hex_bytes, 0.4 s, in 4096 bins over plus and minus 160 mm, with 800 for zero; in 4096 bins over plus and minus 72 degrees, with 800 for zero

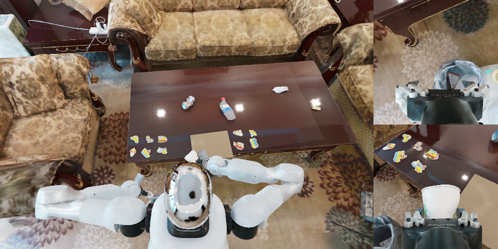R 32 1324 498, -39 82 43, 74 0 68, 67. L -282 1412 306, 6 99 16, 95 0 -33, 101. Camera 1929, -1 87 50, 100 1 0

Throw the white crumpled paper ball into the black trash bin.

6F229A957973869627BB1B4E5674EC82B88E754010
